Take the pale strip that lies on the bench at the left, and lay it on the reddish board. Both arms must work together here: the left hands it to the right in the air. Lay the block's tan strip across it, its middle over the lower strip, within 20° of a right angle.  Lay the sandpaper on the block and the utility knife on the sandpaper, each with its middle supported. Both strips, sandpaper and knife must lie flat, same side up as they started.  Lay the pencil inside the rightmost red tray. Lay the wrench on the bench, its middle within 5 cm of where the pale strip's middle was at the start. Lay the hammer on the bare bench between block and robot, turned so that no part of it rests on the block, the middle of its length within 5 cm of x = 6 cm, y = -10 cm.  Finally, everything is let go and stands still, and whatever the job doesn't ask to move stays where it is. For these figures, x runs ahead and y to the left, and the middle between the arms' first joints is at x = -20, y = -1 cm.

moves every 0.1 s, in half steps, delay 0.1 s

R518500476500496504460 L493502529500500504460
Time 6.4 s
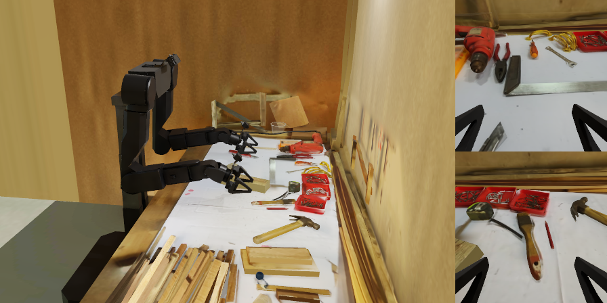C520 R527682649592537489489499401099e408679649 L538683763593536490488503401099e420679789

R531504449499492510460 L486504556501500506460
R545502427494486517472 L482502582503500514461
R548500415492482521493 L475504593504500522481
R542504421492480525500 L478494585506500521500
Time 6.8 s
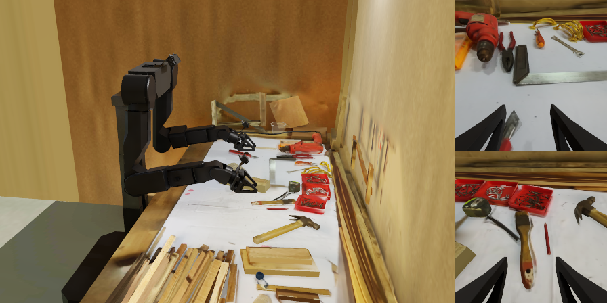C520 R533683642589546500502498400056e414676638 L536686774587547488486500401045e419676796

R538506424491480527500 L480494580506502523500
R537504430491480525500 L480494578504502524500
R537504432489480525500 L480496582507502525500
R534506436489480525500 L482496580507502527500
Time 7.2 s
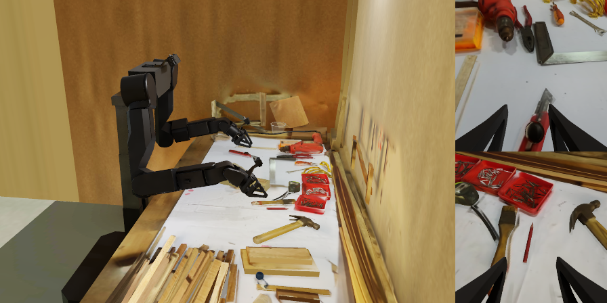C520 R541683629577563512521492403056e427666620 L530687790573567487483500402045e419670810

R534510442489478525500 L484498582507502527500
R532512442487478526500 L486500584505502526500
R534512438485480526500 L489502586507500525500
R533510434485482526500 L491500585506500521500
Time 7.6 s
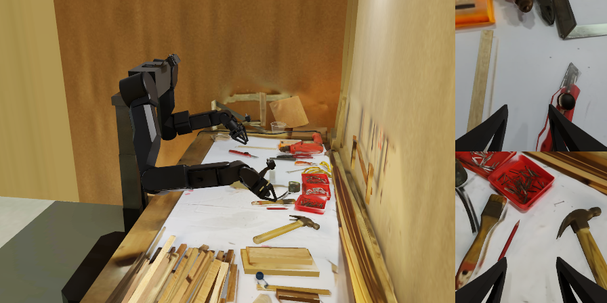C520 R548684621563576517540487409056e441655610 L525688804558581487479499402045e421663822

R533510434484482524500 L492498581504500518500
R535510430484482524500 L492498581503498510500
R531512430486486522500 L493500571
R524510441489494515500 L491504551
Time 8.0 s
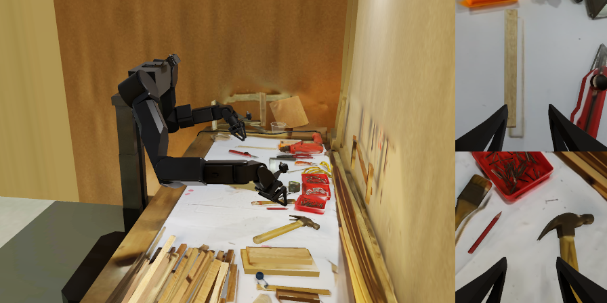C520 R554685613551584518554485417056e452645605 L525687816554583488478500402045e421658828

R515512450493500511500 L489512529
R510514459497500508500 L493506511
R512508461497500506500 L497502506
R510504465496500504500 L497500506
